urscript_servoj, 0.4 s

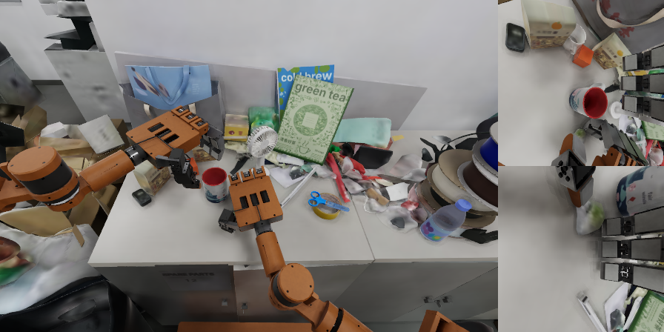R joints 116 -99 -143 -77 -73 39 74, 504 27 15, 2 4 -100, -81 59 1, 43, tips -132 -52 132, -146 -104 128, -119 -129 127, -98 -156 115. L joints -156 -47 -9 114 19 -29 96, 533 146 171, -11 3 -99, 99 11 -10, 92, tips -133 47 138, -184 152 124, -159 181 123, -132 205 111. Torso joints 615. Base. Head 0 46. Camera 85 1 664, 69 0 -72, 1 -100 1
servoj([2.0222, -1.7231, -2.4919, -1.3391, -1.2750, 0.6798, 1.2995]) # right
rq_move(158) # right
set_thumb([-0.132, -0.052, 0.132]) # right
set_index([-0.146, -0.104, 0.128]) # right
set_middle([-0.119, -0.129, 0.127]) # right
set_ring([-0.098, -0.156, 0.115]) # right
servoj([-2.7200, -0.8124, -0.1549, 1.9877, 0.3319, -0.5090, 1.6675]) # left
rq_move(61) # left
set_thumb([-0.133, 0.047, 0.138]) # left
set_index([-0.184, 0.152, 0.124]) # left
set_middle([-0.159, 0.181, 0.123]) # left
set_ring([-0.132, 0.205, 0.111]) # left
set_torso([0.615])
set_base([0.000, 0.000, 0.0000])
set_head([0.0000, 0.8032])

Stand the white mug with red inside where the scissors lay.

servoj([2.0280, -1.7228, -2.4991, -1.3305, -1.2836, 0.6840, 1.3178]) # right
rq_move(200) # right
set_thumb([-0.133, -0.056, 0.129]) # right
set_index([-0.139, -0.097, 0.121]) # right
set_middle([-0.099, -0.111, 0.120]) # right
set_ring([-0.079, -0.137, 0.109]) # right
set_index([-0.185, 0.152, 0.124]) # left
set_middle([-0.160, 0.181, 0.123]) # left
set_ring([-0.132, 0.206, 0.111]) # left
set_head([0.0003, 0.8020])
